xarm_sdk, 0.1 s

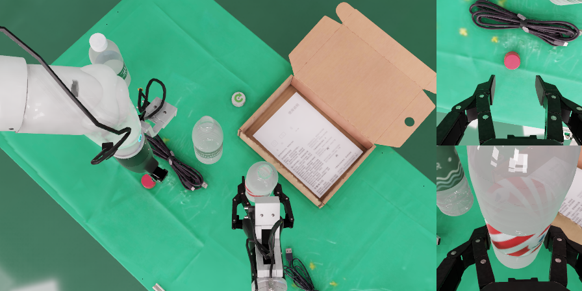R 526 51 50, 64 57 -52, 66 -75 -1, 59. L 384 236 107, 0 0 -100, 16 -99 0, 52. Camera 311 -18 1181, 19 16 -97, 64 -77 0
right.set_servo_cartesian([526.1, 51.4, 49.6, -179.3, -58.7, 40.7])
right.set_gripper_position(469)
left.set_servo_cartesian([383.9, 236.1, 107.1, -180.0, -0.2, 9.3])
left.set_gripper_position(408)

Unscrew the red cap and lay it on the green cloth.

right.set_servo_cartesian([524.5, 50.4, 48.2, -179.8, -58.1, 41.2])
right.set_gripper_position(190)
left.set_servo_cartesian([383.7, 235.9, 107.0, -179.9, -0.2, 9.3])
left.set_gripper_position(412)
